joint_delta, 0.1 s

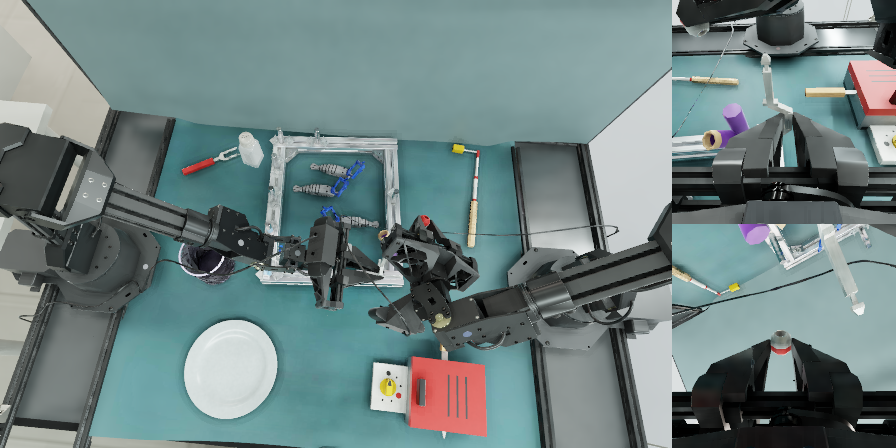R joints 21 1 27 -54 89 -31, 65 -156 210, 85 2 -53, 22 90 38, 19. L joints 0 17 29 1 -29 1, -9 -83 143, -3 -95 -31, -100 3 0, 6. Camera -175 -21 802, 36 2 -93, 7 -100 1

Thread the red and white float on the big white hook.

R543523491423534467485 L502495506490497507494
